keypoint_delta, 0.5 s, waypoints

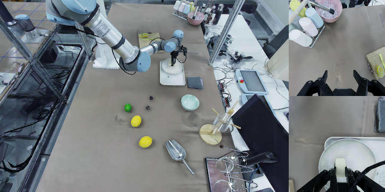R 262 973 1051, 0 100 1, -5 1 -100, 28. L 218 778 1874, 7 99 -13, -28 -11 -95, 88. Camera 1005, 0 82 57, 100 0 0

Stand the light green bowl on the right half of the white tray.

R499501502500499519498499482
